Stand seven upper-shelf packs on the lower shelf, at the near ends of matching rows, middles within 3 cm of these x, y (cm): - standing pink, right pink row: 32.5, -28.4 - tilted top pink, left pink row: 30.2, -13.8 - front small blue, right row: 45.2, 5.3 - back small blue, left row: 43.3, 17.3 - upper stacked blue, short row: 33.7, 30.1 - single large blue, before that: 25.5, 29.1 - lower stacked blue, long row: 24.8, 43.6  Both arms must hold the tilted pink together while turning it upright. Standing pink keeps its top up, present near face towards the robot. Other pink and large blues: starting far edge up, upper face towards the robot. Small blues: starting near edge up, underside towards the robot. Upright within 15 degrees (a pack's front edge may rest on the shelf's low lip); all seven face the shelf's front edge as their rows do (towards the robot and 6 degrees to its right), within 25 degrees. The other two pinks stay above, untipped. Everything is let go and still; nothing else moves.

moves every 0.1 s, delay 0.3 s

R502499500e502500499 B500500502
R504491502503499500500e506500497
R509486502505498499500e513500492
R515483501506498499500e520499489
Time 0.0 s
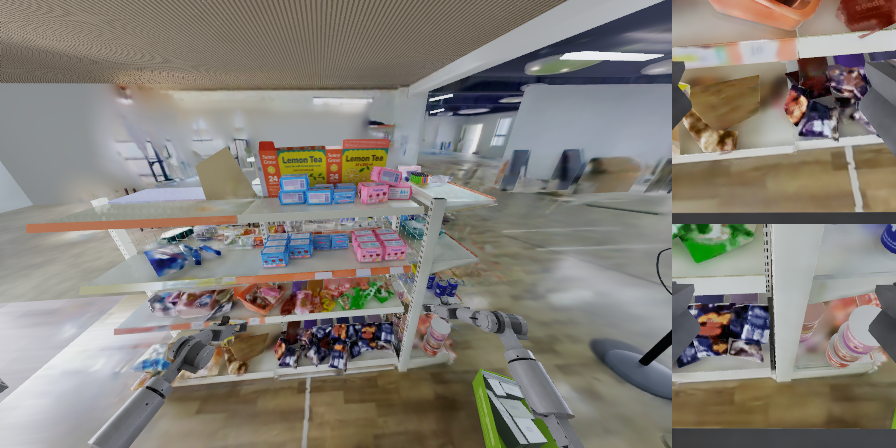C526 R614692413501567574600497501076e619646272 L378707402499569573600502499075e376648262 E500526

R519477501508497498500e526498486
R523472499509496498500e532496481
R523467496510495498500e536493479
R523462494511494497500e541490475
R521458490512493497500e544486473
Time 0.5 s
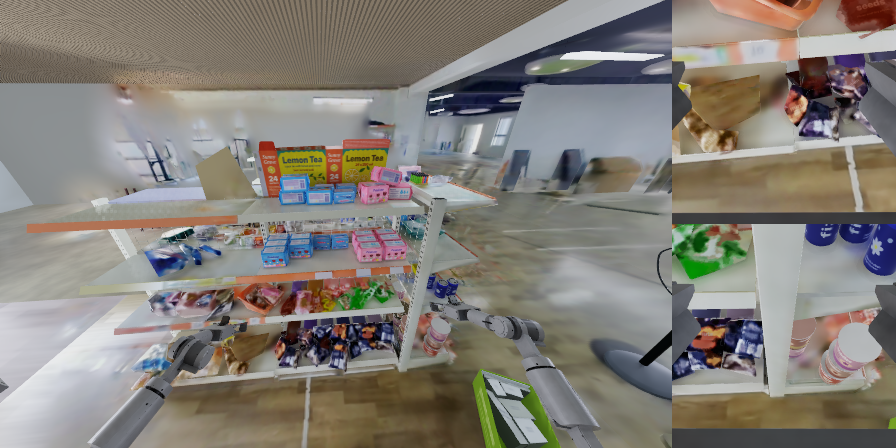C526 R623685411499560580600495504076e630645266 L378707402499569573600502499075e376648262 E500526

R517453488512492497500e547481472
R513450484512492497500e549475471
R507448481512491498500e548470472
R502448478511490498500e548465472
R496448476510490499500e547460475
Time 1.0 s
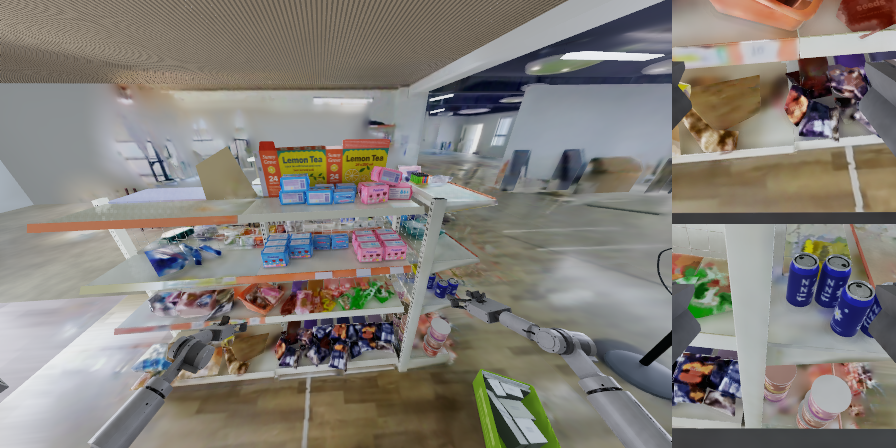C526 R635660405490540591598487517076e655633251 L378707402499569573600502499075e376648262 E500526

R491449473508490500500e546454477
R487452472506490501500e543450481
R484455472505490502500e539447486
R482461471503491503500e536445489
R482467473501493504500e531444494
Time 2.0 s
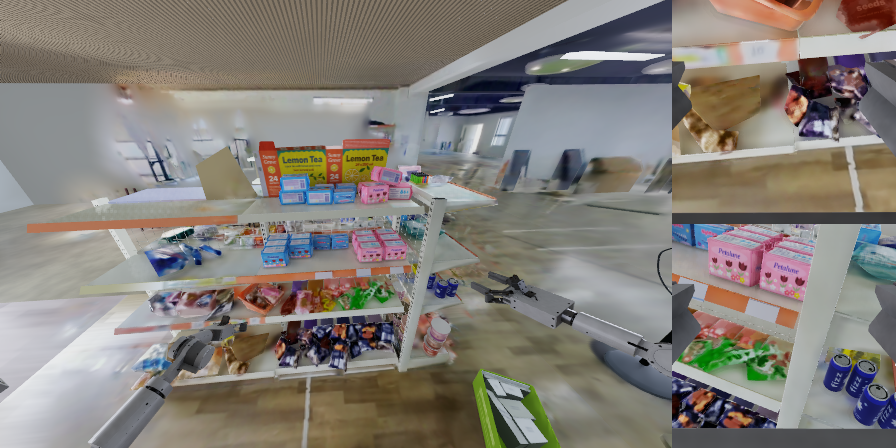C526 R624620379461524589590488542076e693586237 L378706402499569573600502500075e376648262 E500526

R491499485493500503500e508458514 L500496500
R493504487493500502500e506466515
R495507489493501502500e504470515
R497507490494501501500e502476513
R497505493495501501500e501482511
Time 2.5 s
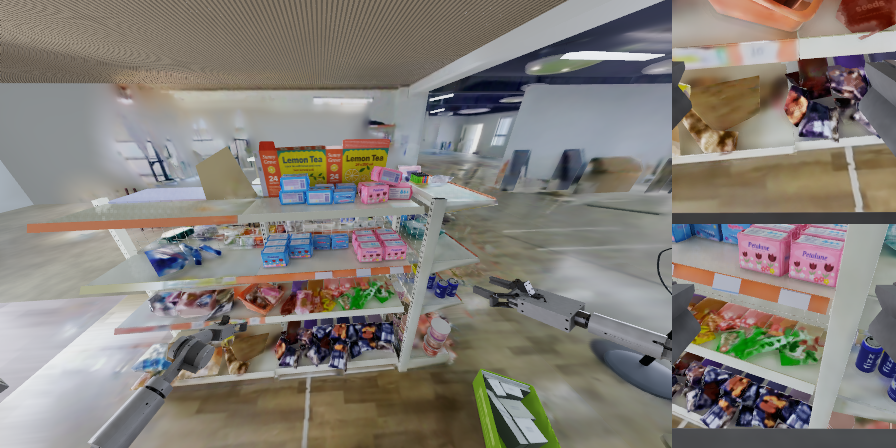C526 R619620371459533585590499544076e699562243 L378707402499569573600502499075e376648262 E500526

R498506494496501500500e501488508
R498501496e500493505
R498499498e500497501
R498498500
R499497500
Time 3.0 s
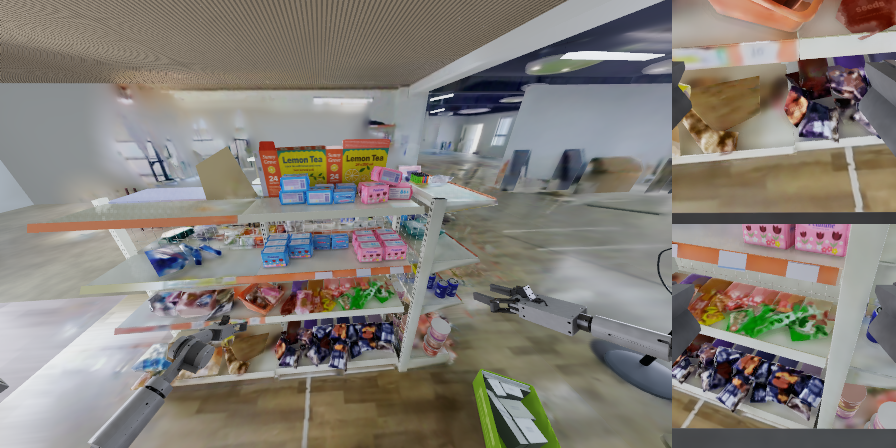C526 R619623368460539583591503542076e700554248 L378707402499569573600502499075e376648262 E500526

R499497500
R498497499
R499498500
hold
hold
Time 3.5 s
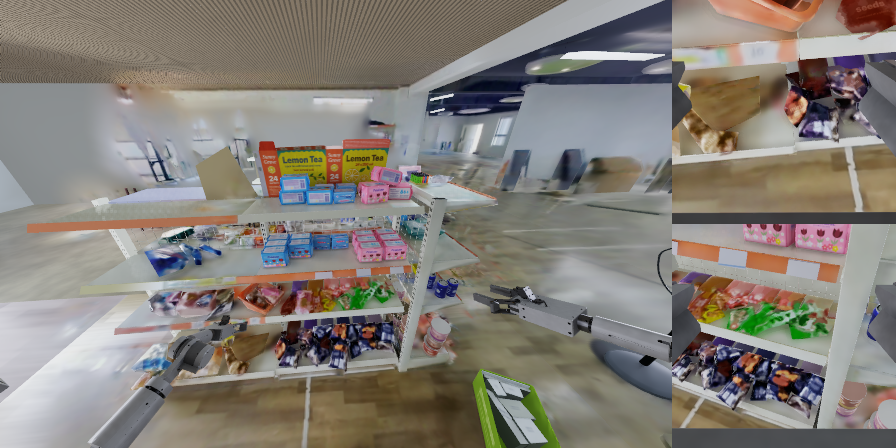C526 R618623368460539583590503542076e700553249 L378707402499569573600502499075e376648262 E500526

R500493500500500500460 L500493500500500500460
R500487500500500500460 L500487501500500500460
R500487499500500500460 L500485501500500500460
R500491499500500500460 L500490500500500500460
R501491499500500500475 L500490500500500500474
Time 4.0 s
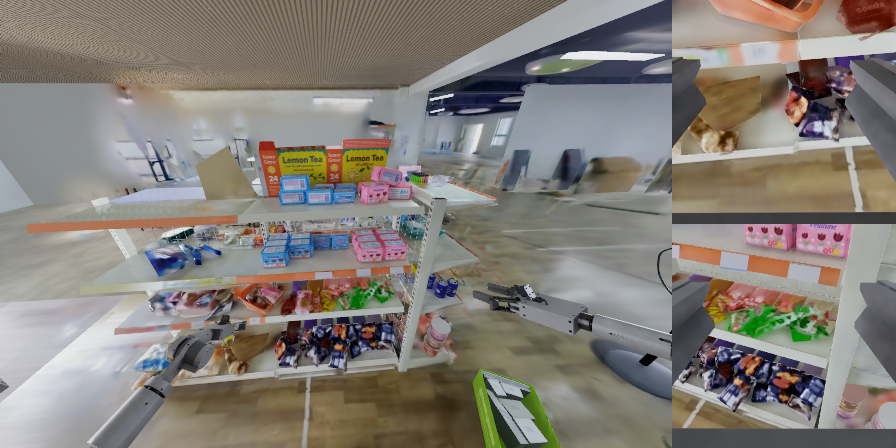C526 R618620368460538583590503543045e700551248 L378705402499569573600502500045e376648262 E500526

R501487500500500500490 L500487500500500500489
R500486500e499479503 L500486500e492489501
R500488500e499473511 L501489500e492486500
R500492499 L500490500
R500486500 L500486499
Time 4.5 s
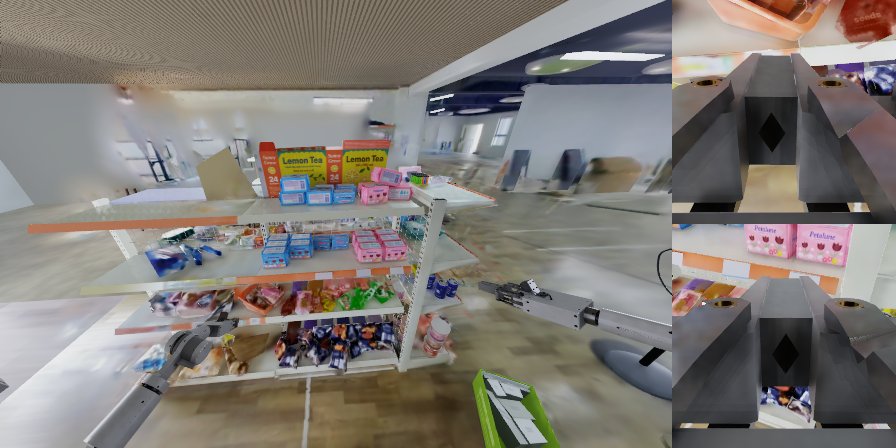C526 R618615368460538583591505542000e700547247 L378699403499568573600502500000e374646263 E500526

R500486499e500482503 L500485500e499481499
R499488500 L500488500
R500487501 L500488500
R500487500 L500487500
R501485500e500478507 L500486500e499480499
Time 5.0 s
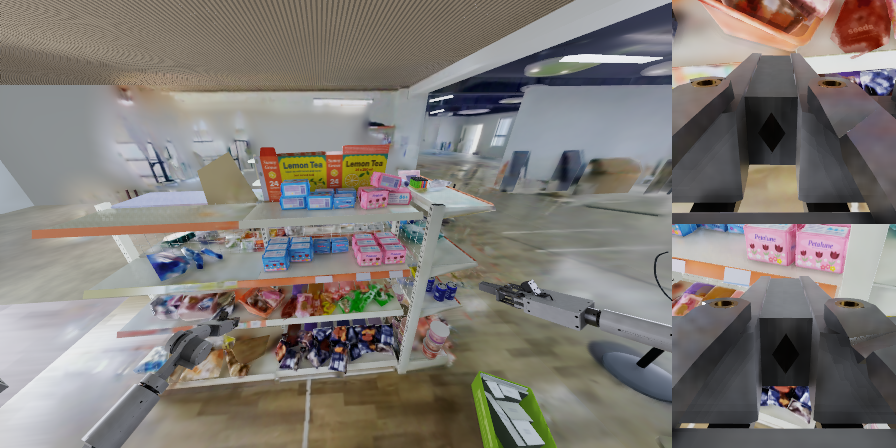C525 R620614369459538583590503543000e702542251 L380698401498569573600502500000e375644262 E500526

R500488499 L500488500
R500488500 L500488500
R500487500 L500487500
R500486500e501477508 L500486500e500480500
R500488500e500485504 L501488500
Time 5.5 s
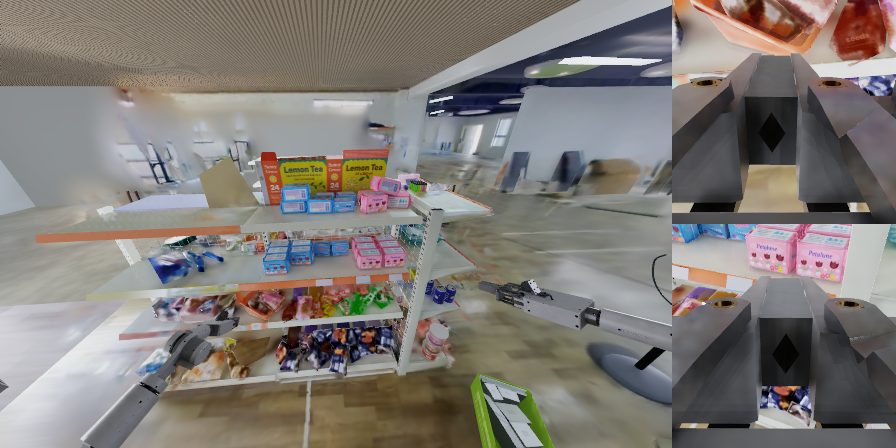C526 R618611369459538583590503544000e701539250 L379695402498569573600503500000e373642263 E500526

R500487501 L501488500
R501486501 L500487500
R500485500 L500485500
R500489500 L500489500
R500494500 L500494500
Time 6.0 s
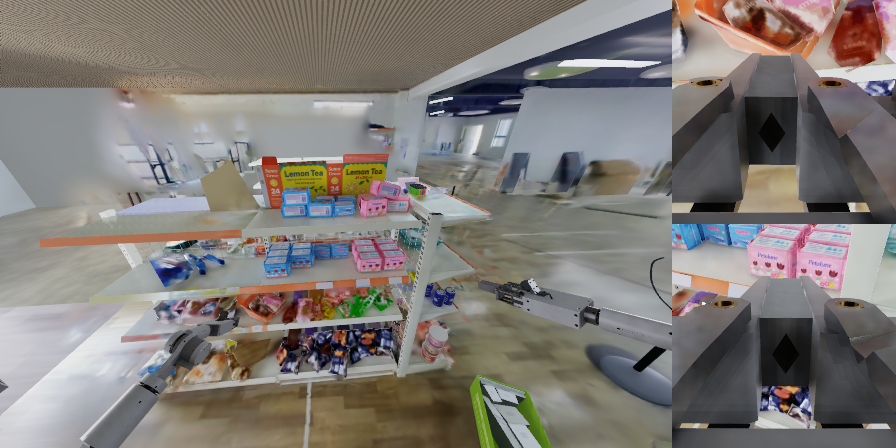C526 R619615367460538583590503542000e701543249 L380699402499569573600502499000e373646263 E500526

hold
hold
hold
hold
R500500501e500499501
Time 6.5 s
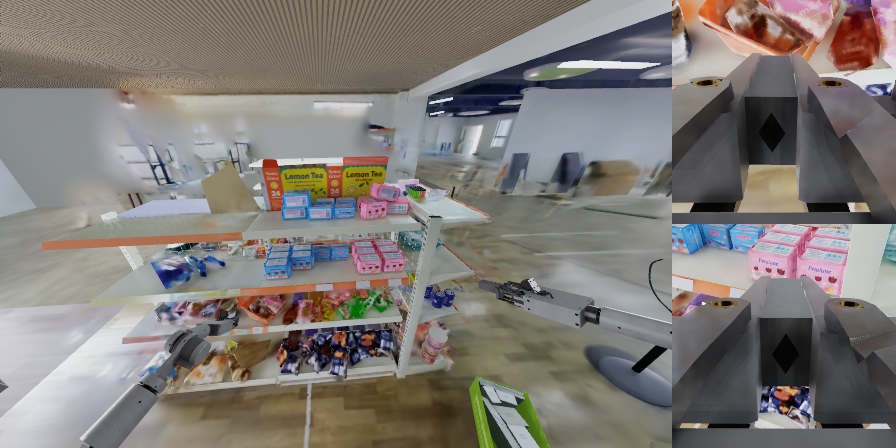C526 R618615368460538583590503543000e699543249 L379699403499569573600503499000e372647264 E500526

R500502506499499500500e500498506
R499503512497497499500e500496512
R499505517496496498500e500495518
R498505522495496498500e499493525
R498504527494495497500e498492530
R496502531492496499500e496492534
R494499535492496498500e494491539
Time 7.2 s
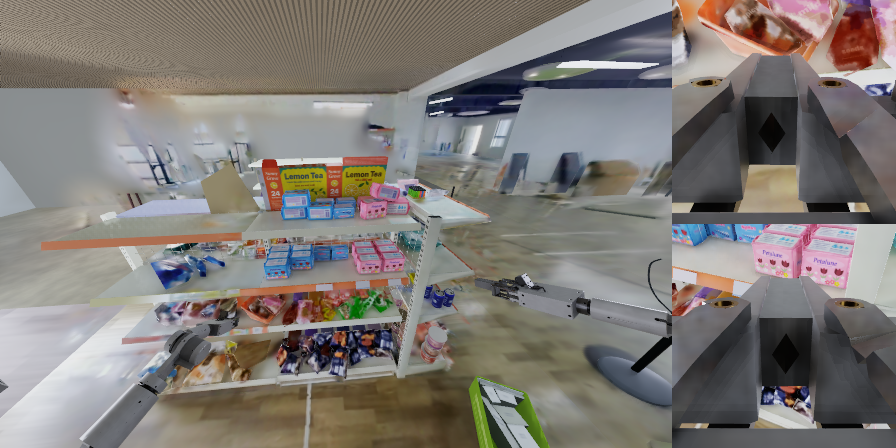C526 R618617374456544579588505546000e699541256 L379699403499569573600503499000e372647264 E500526

R492495537491495497500e491491542
R488489540489496499500e488490545
R482485539489497500500e485490548
R477479536488498501500e481489548
R472472535488499502500e478489548
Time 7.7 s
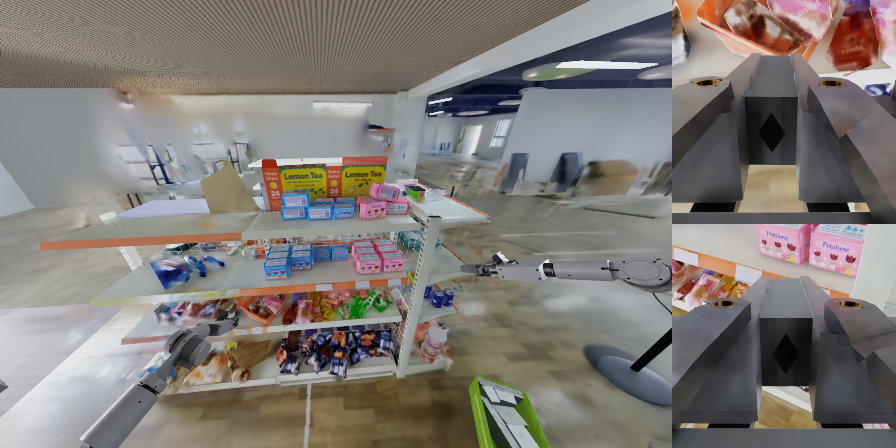C526 R616615394452557567585511552000e695537277 L379699403499569573600503499000e372647264 E500526

R465469529487499503500e474490547
R458466523486499504500e470491547
R454463516485499505500e467491545
R452463507485499505500e466492542
R448462500484499505500e464493539
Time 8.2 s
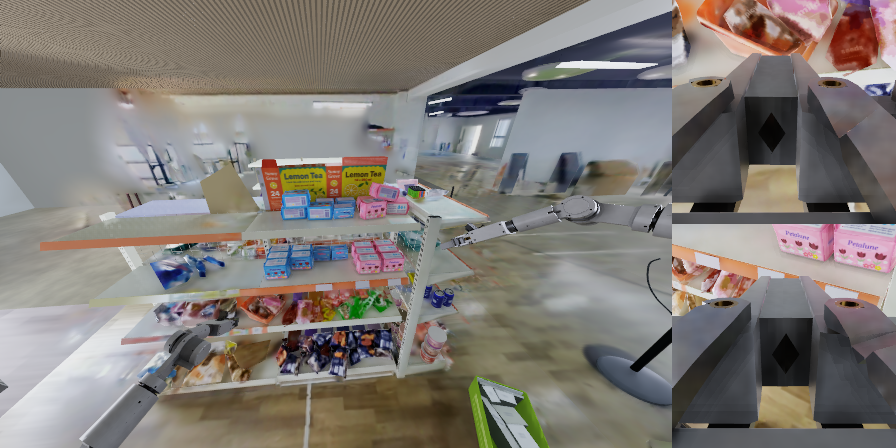C526 R601601411448569551584528547000e684532302 L379699403499569573600503499000e372647264 E500526

R448463492484498506500e463494536
R448464485484497506500e463495532
R453468479484497505500e463495528
R457470476484497505500e465496524
R460473475485496504500e466497521
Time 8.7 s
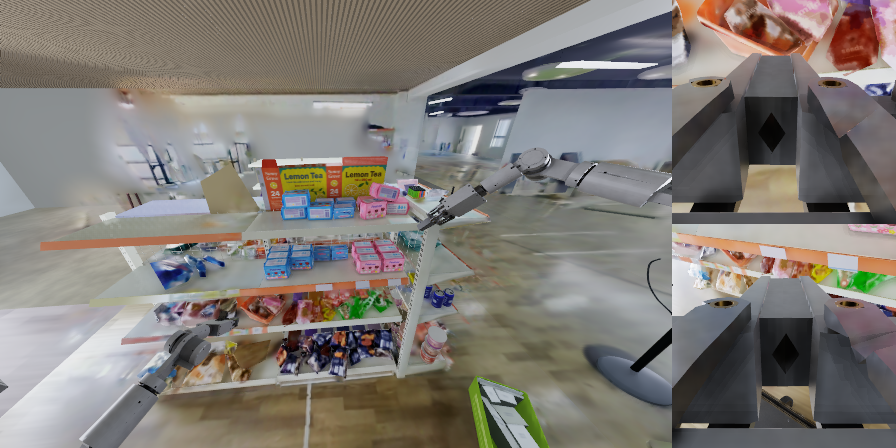C526 R575581411440575528579550536000e666529322 L379699403499569573600503499000e372647264 E500526

R465476474487496503500e469498518
R473480476489497503500e475498513
R479483480491497503500e479498510
R485488485493497502500e484499508
R490493491496498501500e489499505
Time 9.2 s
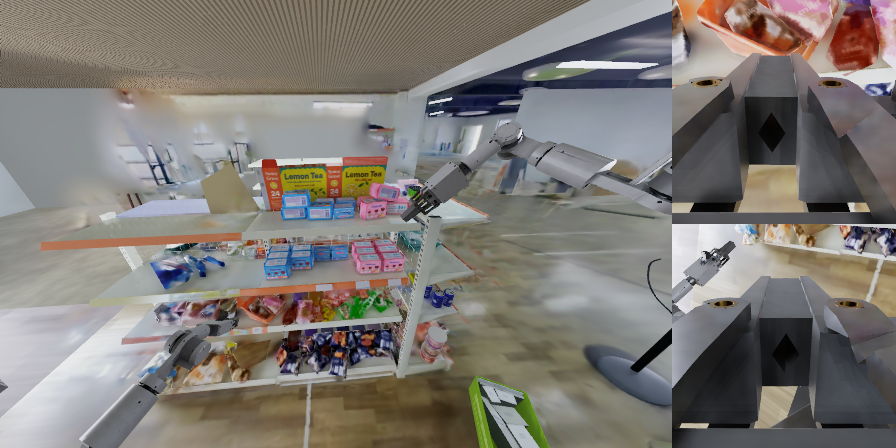C526 R556567398433574505573564524000e650528333 L379699403499569573600503499000e372647264 E500526

R495497496e495499502
R498498499
hold
hold
hold
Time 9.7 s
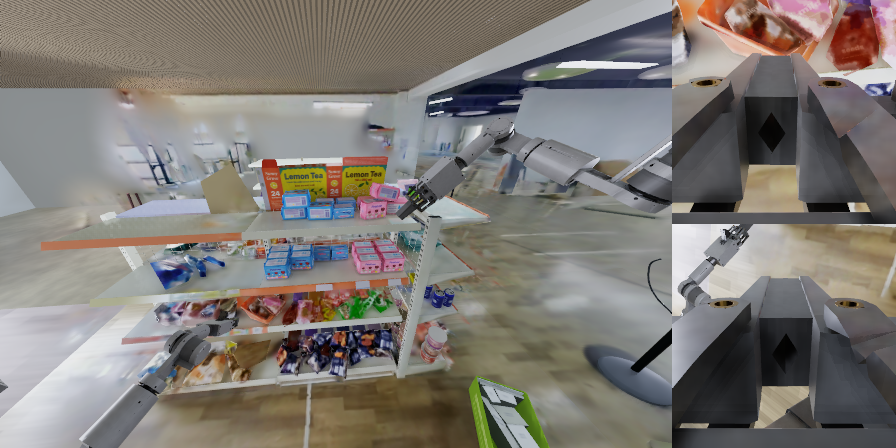C526 R552564394432573498571567521000e645527335 L379699403499569573600503499000e372646265 E500526

hold
L504499503500500499500e500499503
L517494511500500495500e502499511
L535487521500500490500e505499523
L552479530500501486500e507497534
L566470536500501482500e509494543
L580459540499502479500e512490552
L589448539497503478500e514485559
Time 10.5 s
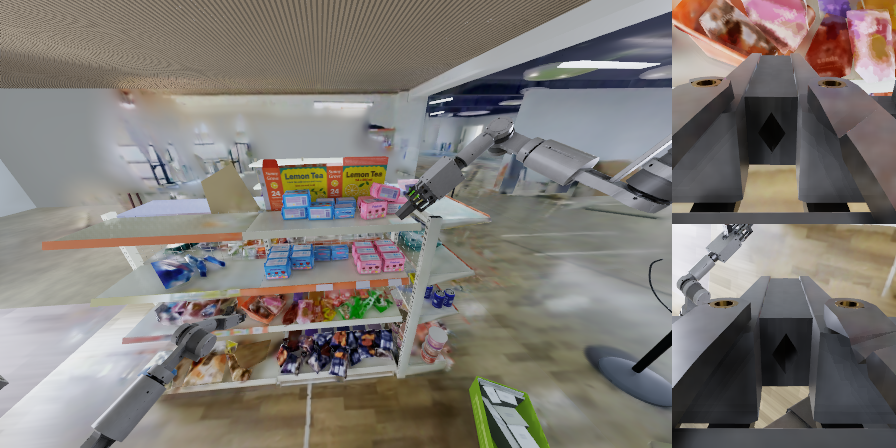C526 R551564394432573498571567521000e645527335 L392695410508569572599489499000e374645274 E500526

L596437536495504477500e516478564
L601426530494506477500e518470568
L601417521493507478500e519463568
L597409512491507480500e519454567
L591406500489508483500e519446565
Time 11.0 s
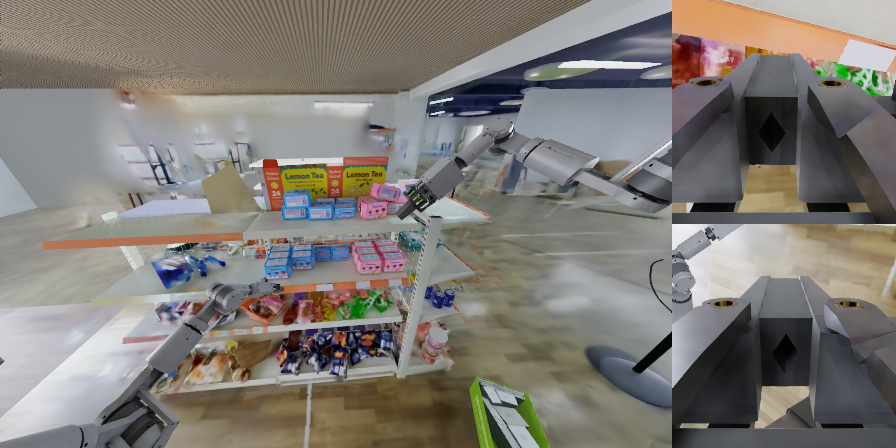C526 R552564394432573498571567521000e645527335 L441667428541564565586449497000e382635304 E500526

L582403489488509486500e519439559
L572403479488509489500e518434553
L561403472488508492500e517429546
L549410465488507495500e515427538
L539413460488506497500e512426530
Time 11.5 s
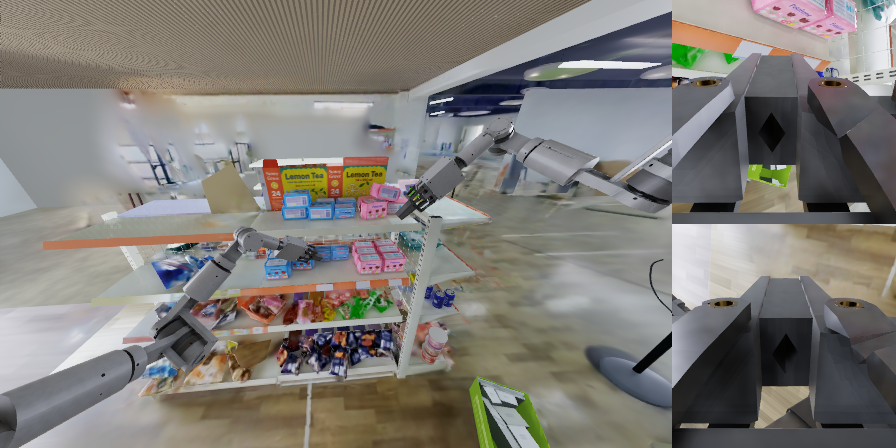C526 R552564394432573498571567521000e645527335 L488618424567561542566425502000e392607335 E500526

L528422458489505499500e510428522
L520428457490504501500e508432515
L512435459491503501500e507436509
L507445462493502502500e504445504
L503454466494501503500e503451501
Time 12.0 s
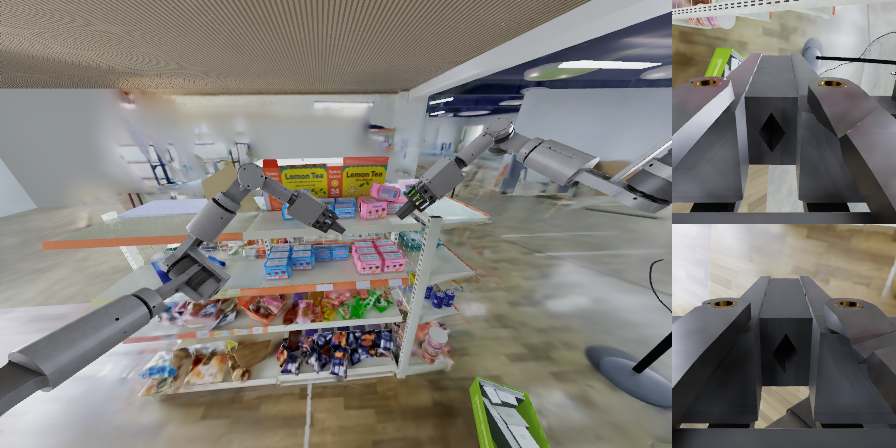C526 R552564394432573498571567521000e645527335 L507576402573565520564424515000e398572350 E500526

L500464472495501502500e502461499
L500473480497500501500e500473498
L500485488e501484499
L500494496e501494499
hold
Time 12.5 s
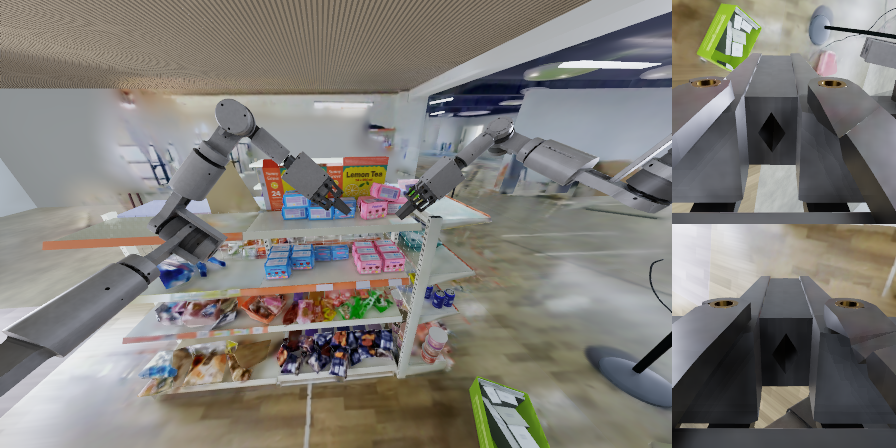C526 R552564394432573498571567521000e645527335 L508554386571569512566428522000e400549352 E500526

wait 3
B505498501
B509495501
B514493502
B517492502
B518491502
B518491501
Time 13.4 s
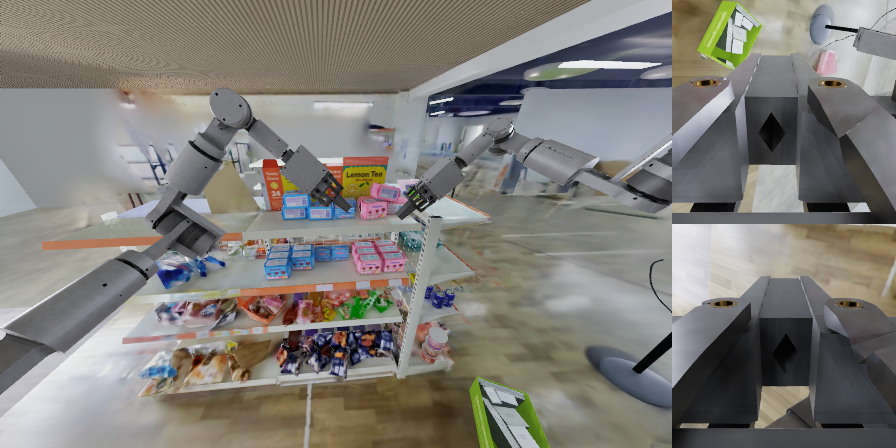C526 R552564395432573498571567521000e646527336 L508552386571570512566429522000e400546352 E500526

B518491502
B519491502
B519491502
B519491502
B519491502
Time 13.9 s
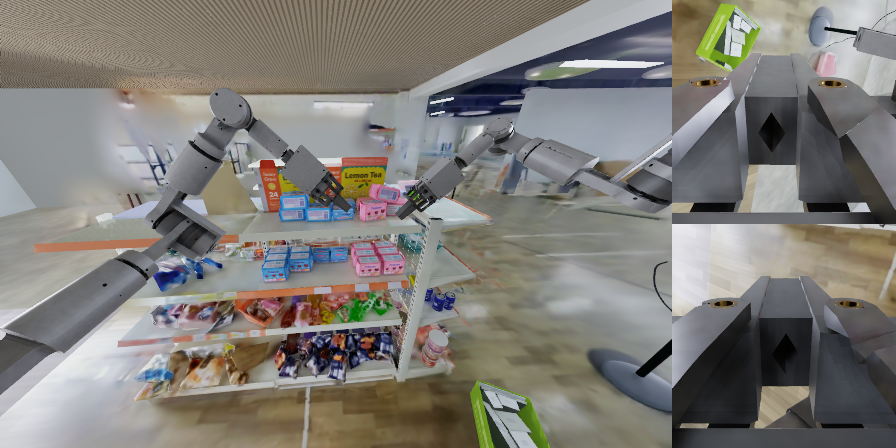C525 R553563397432573497571567522000e647526339 L509551387571570513566429523000e402545352 E500526

B518491502
B518491502
B518491502
B518491502
B518491502
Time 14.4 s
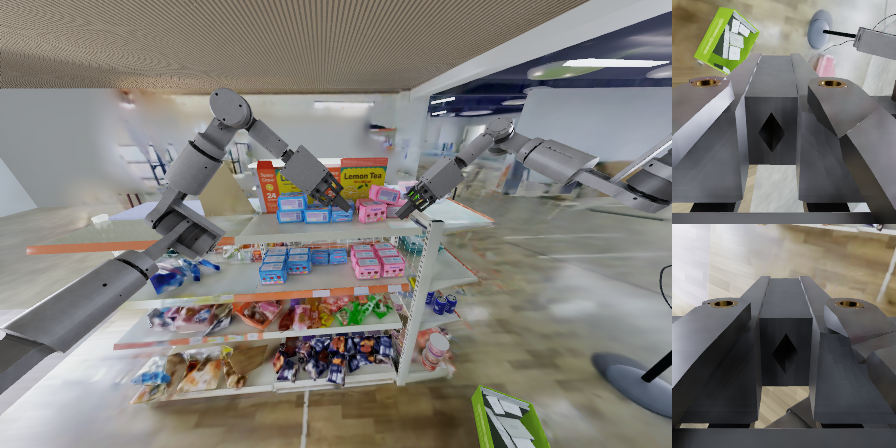C526 R549568393432573498571567521000e643531335 L506556384571570512566429522000e398550351 E500526

B519490502
B519490502
B519490502
B519491502
B518491502
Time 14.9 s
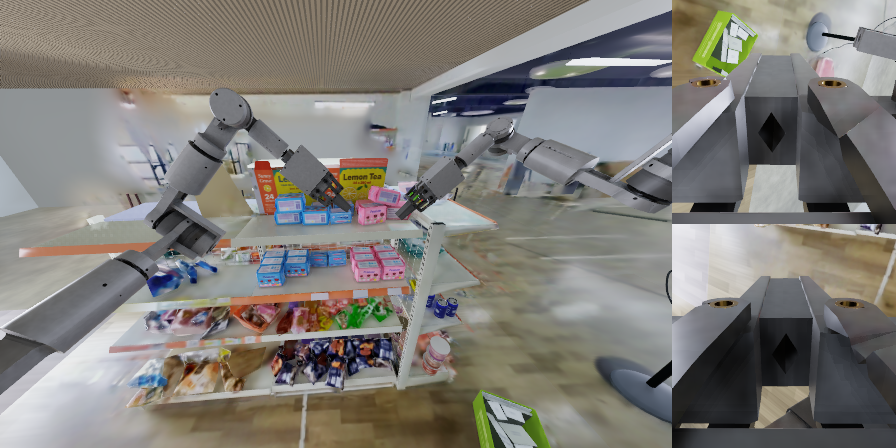C526 R552562399432573497571567522000e647526342 L509551388571570513566429524000e402544353 E500526

B518491502
B518491503
B518491503
B518491502
B518491502
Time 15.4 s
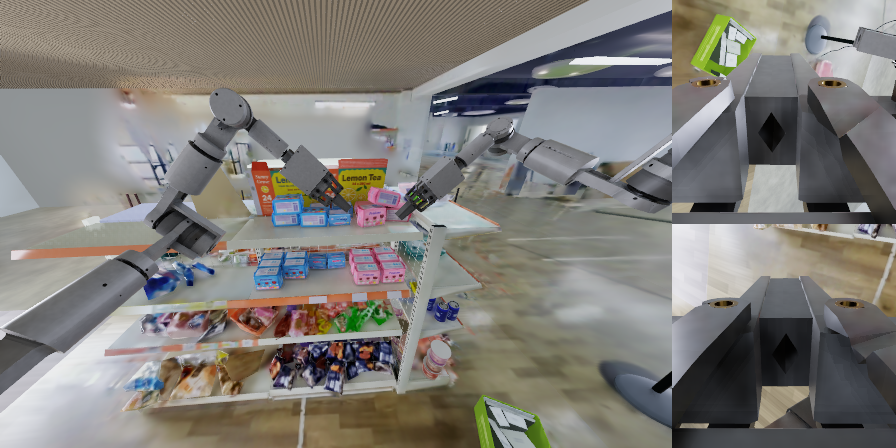C526 R552562397432573497571567522000e646525339 L508550387571570513566429523000e401544352 E500526

B519491502
B519491502
B519491502
B519491502
B518491502
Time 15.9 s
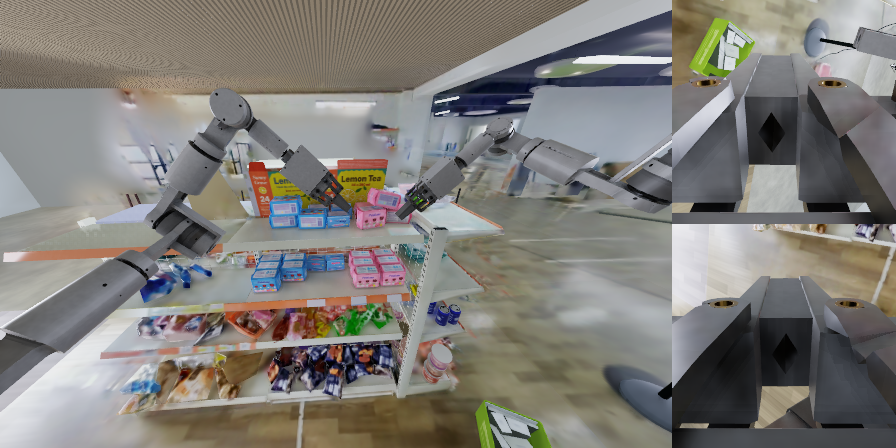C526 R552565395432573498571567521000e645528336 L508553385571570512566429523000e400546351 E500526

B518491502
B518491502
B518490502
B518490502
B518490502
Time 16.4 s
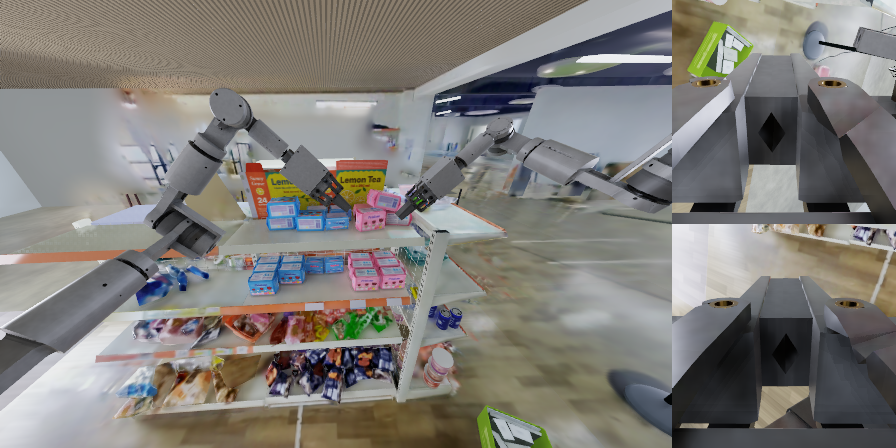C526 R550562396432573499571567520000e643526336 L507551387571570511567429521000e398544355 E500526

B519491502
B519491502
B519491503
B519491503
B518491502
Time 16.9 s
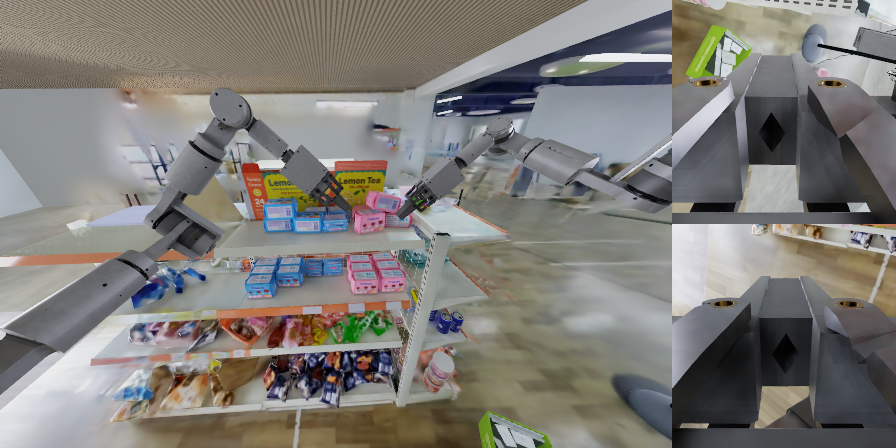C526 R551564395432573498571567521000e645527337 L508552386571570512566429522000e400545352 E500526

B518491502
B518491502
B518491502
B518491502
B519491502
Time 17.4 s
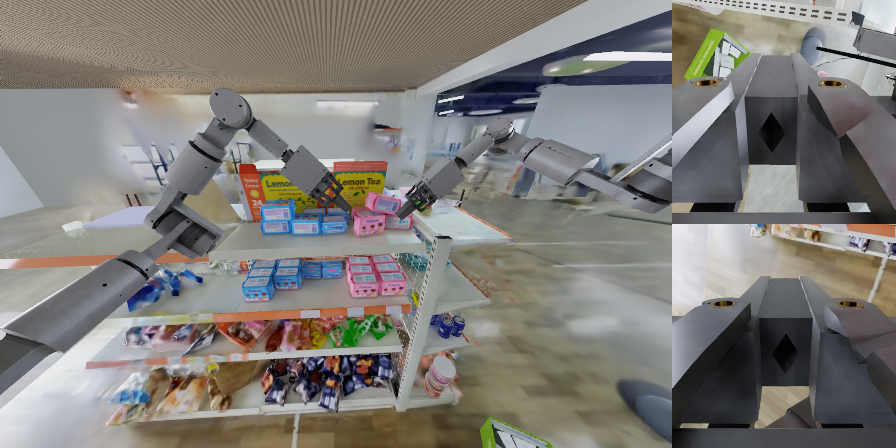C526 R552564396432573497571567522000e646528338 L508553386571570513566429523000e401546351 E500526

B519491502
B519491502
B519490502
B518490502
B518490502
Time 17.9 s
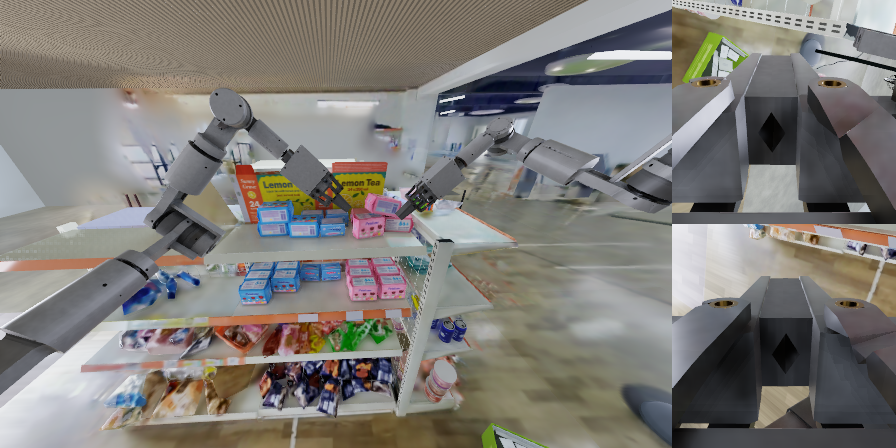C526 R553566395432573498571567521000e647529336 L509554386571570512566429522000e402547352 E500526

B518491502
B518491503
B518491502
B518491502
B518491502
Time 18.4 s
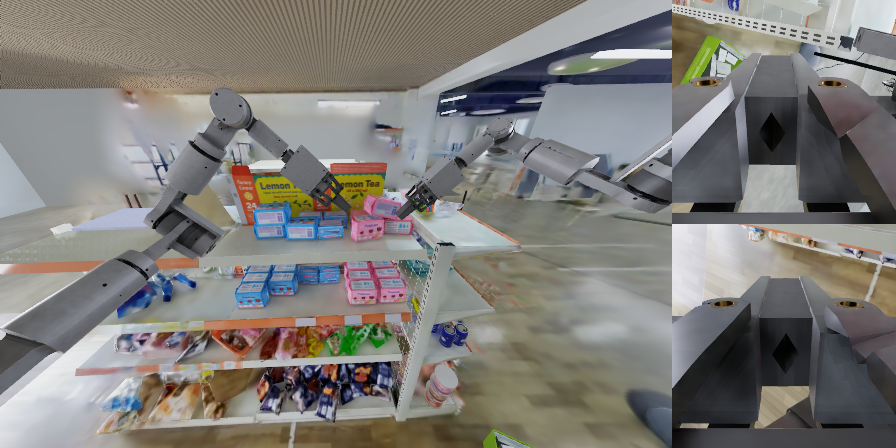C526 R554563396432573498571567521000e648526337 L511551386571570512566429522000e403544353 E500526

B519491502
B519491502
B519491503
B519491503
B518491502
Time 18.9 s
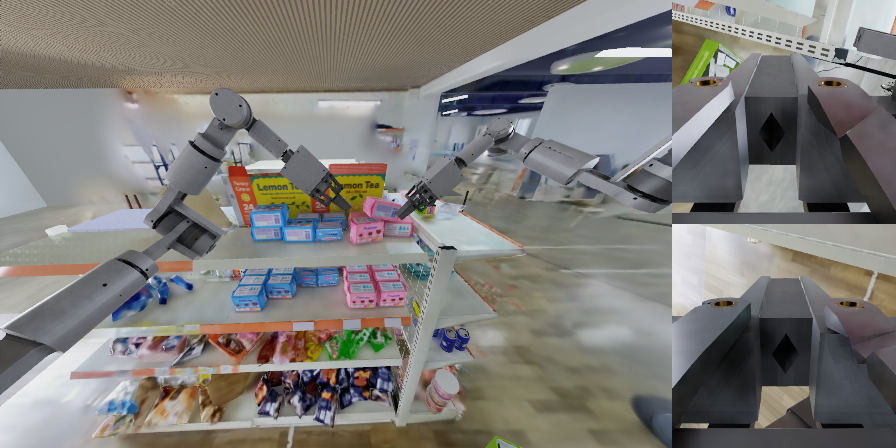C526 R553564394432573498571567521000e647527336 L509552385571570512566429523000e401545351 E500526

B518491502
B518491502
B518490502
B518490502
B518490502
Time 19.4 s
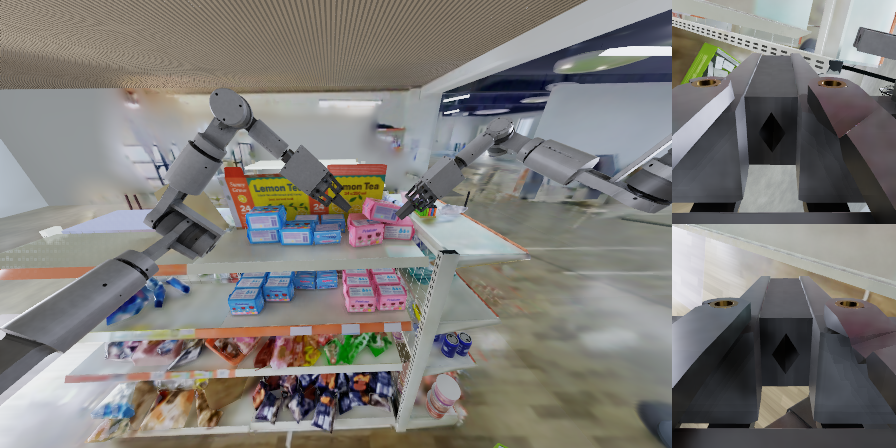C526 R552563396432573497571567522000e647526339 L509551386571570513566429523000e402544351 E500526

B518491502
B519491502
B519491502
B519491502
B519491502
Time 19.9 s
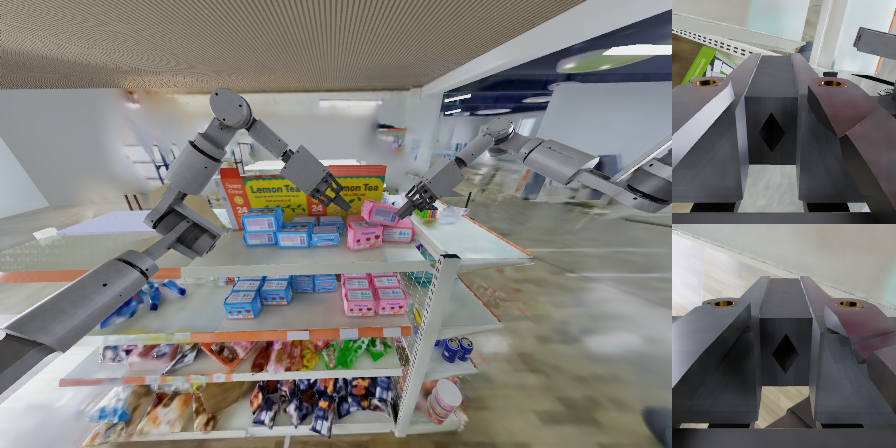C526 R551563395432573497571567522000e645526337 L507551385571570513566429523000e400544350 E500526

B518491502
B518491502
B518491503
B518491503
B518491502
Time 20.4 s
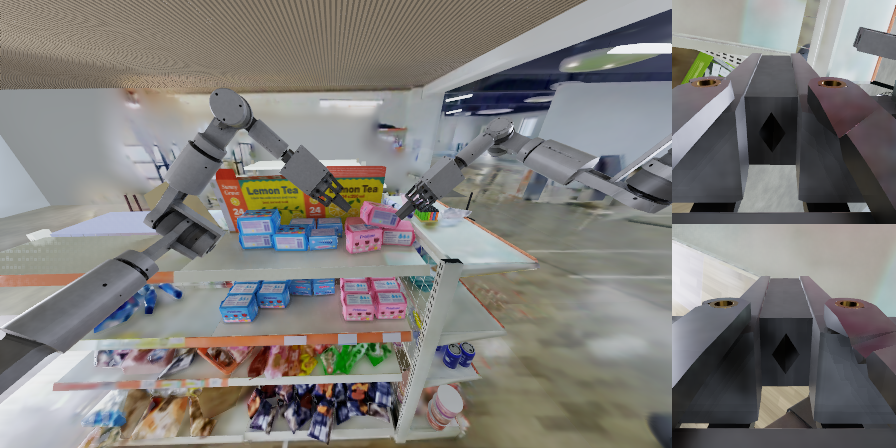C525 R549561392432573499571567521000e643525333 L506550383571570511567429522000e398543350 E500526

B518491502
B518490502
B519490502
B519490502
B519491502
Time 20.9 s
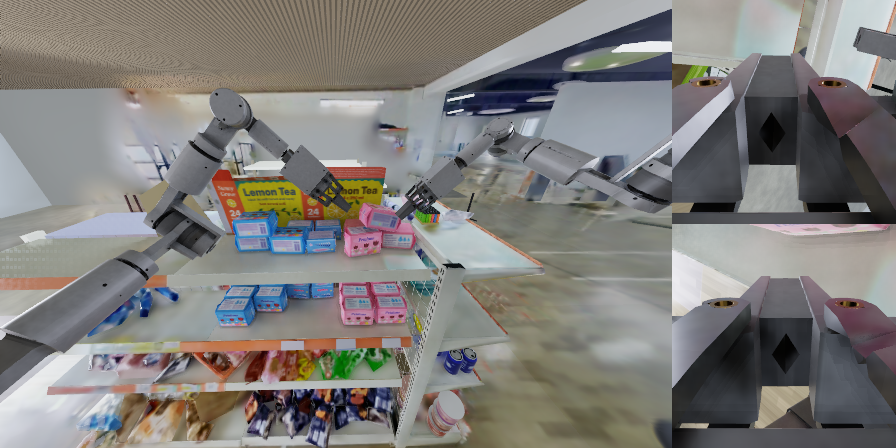C526 R552564396432573498571567521000e646528337 L509553386571570512567429522000e401546353 E500526

B519491502
B518491502
B518491502
B518491502
B518491502
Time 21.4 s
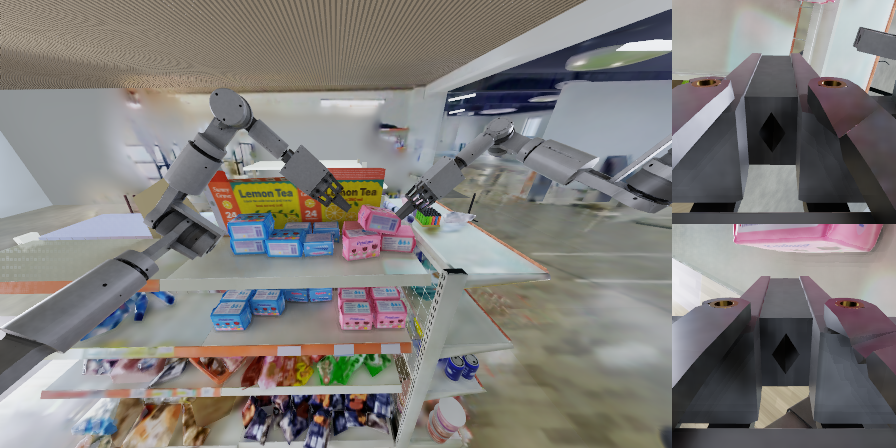C525 R554560394432573498571567521000e648523336 L510548385571570512566429523000e402542351 E500526

B518491502
B518491503
B518491503
B519490502
B519490502
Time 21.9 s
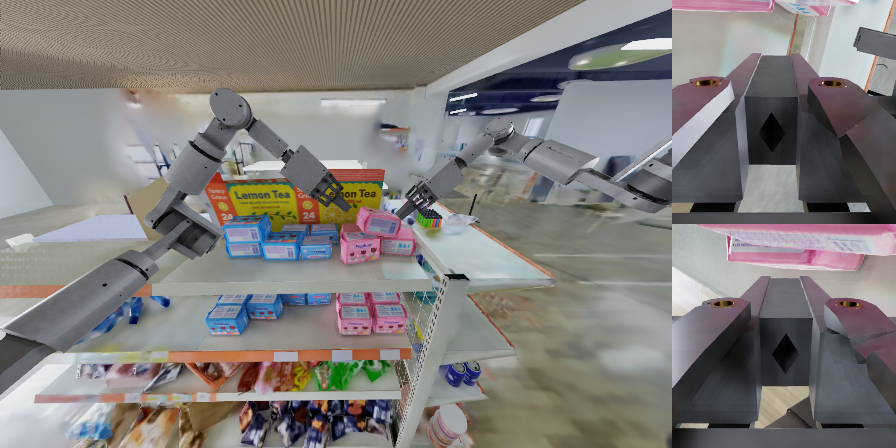C526 R547565397432573499571567520000e640528337 L504553388571570511567429521000e395546356 E500526

B519490502
B519491502
B518491502
B518491502
B518491502
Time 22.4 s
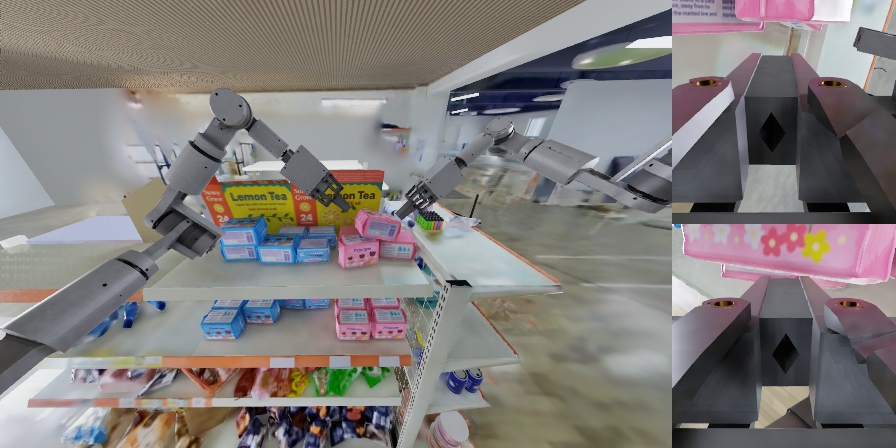C526 R551562396432573498571567521000e645526337 L507551386571570512566429522000e399544353 E500526

B518491502
B518491502
B518491502
B518491502
B518490503
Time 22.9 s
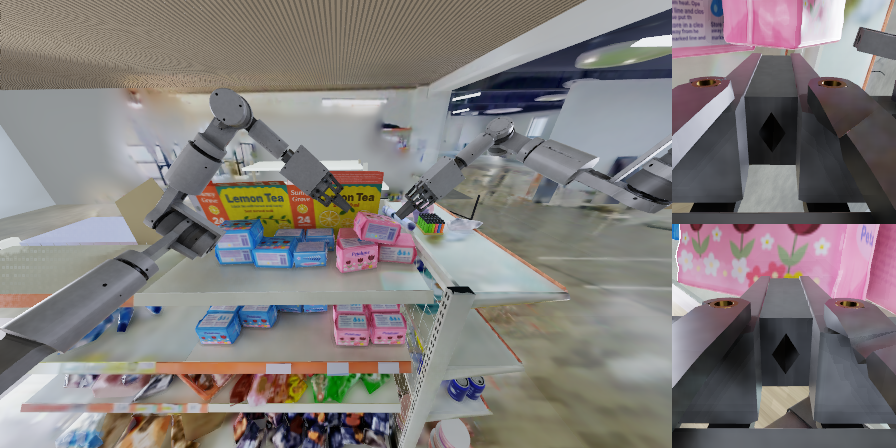C526 R551563395432573498571567521000e645526337 L508551385571570512566429523000e400545351 E500526

B519490503
B519490502
B519491502
B519491502
B518491502
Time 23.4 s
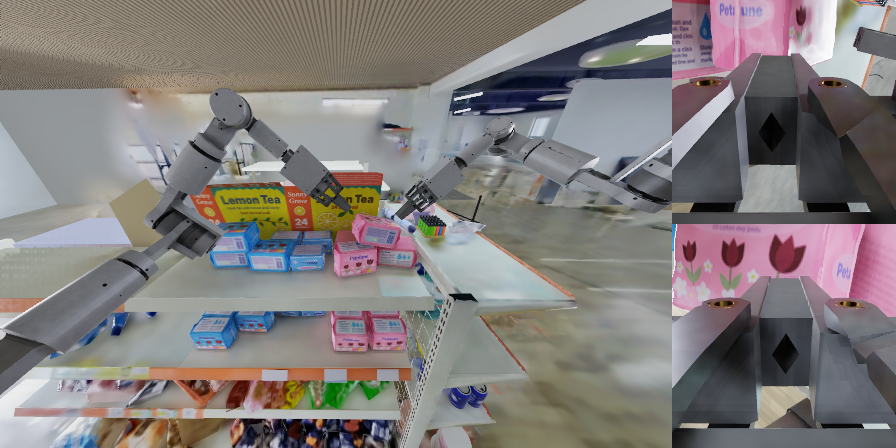C527 R553570394432573498571567521000e647533336 L509558384571570512566429523000e401551350 E500526

B518491502
B513493502
B509495501
B505497501
hold
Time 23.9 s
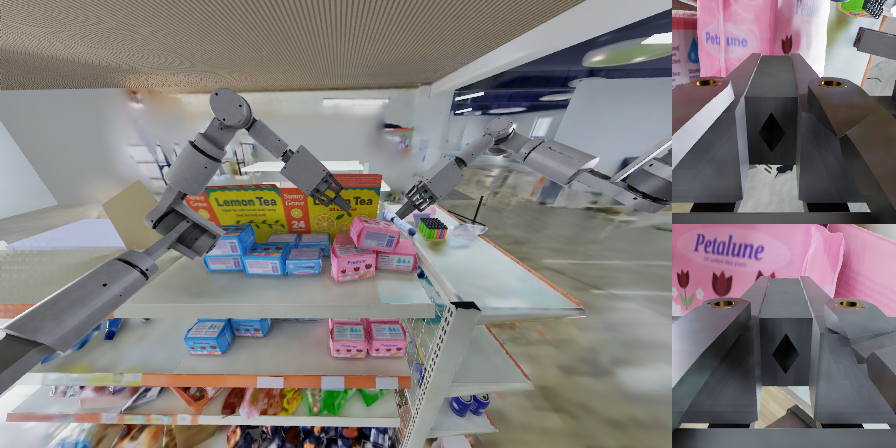C526 R552563395432573498571567521000e646526336 L508551385571570512566429523000e400544350 E500526

hold
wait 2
R500505502 L499505503499501500500
R500510503500501499500 L499510505
R500512504 L500512506500501500500
R499511505 L500512506
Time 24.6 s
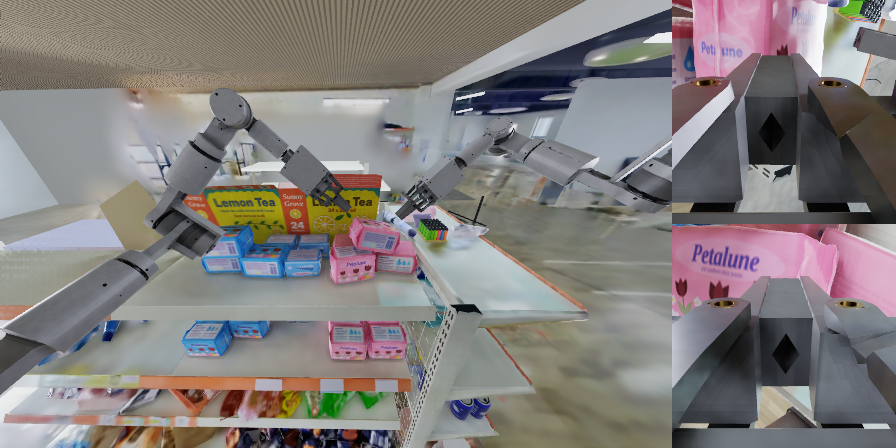C525 R552564398432573498571567521000e646527340 L508553389571570511567429522000e401546355 E500526

R500512504500502500500 L499512505500501500500
R500512504 L499513506
R500511505500501499500 L500512506500502500500
R500512503 L500512503
R500513500 L500513501
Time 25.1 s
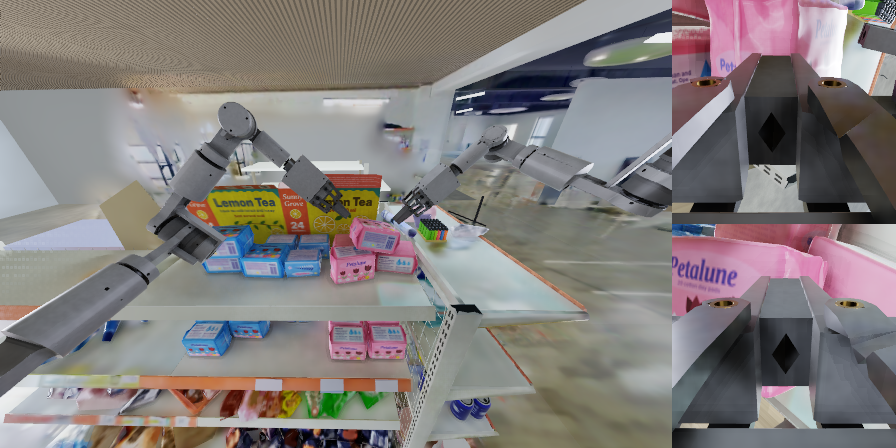C525 R550570399432573499571567520000e646530340 L508560391571570510567429521000e400550355 E500526

R500514500 L501514500
R500514500 L501514500
R500514500 L500514500
R500513500 L500514501
R500513500 L500514501
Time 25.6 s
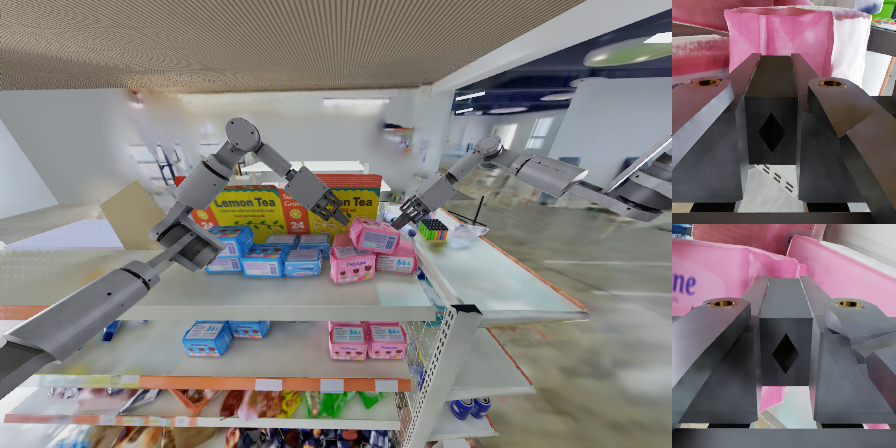C525 R551577401432574499572566519000e647533341 L508567392571570509568429520000e399555355 E500526

R500514500 L500513500
R495506499 L505509501
R491500498 L509506502
R489498498 L510503501
R490497498 L510503502
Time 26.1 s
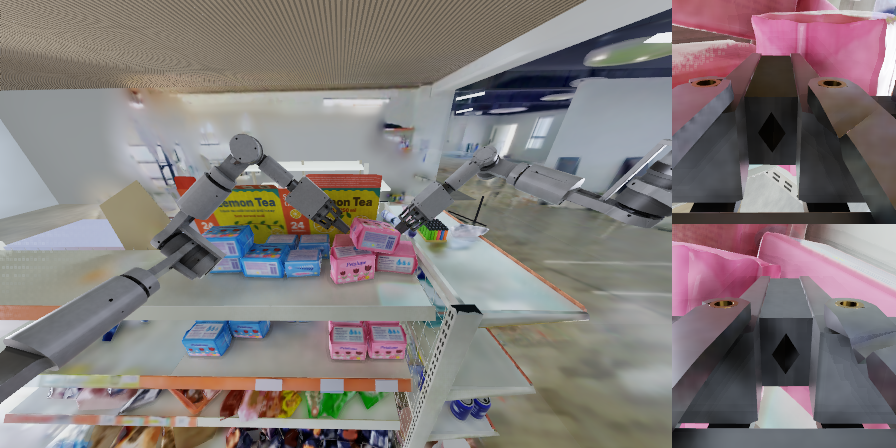C525 R550584401433574499573566519000e649535341 L509574393571570509568429520000e398560355 E500526

R491498498 L509503502
R494499499 L505501501
R496499499 L503500500
R496498499 L504501500
R498493497 L503495499
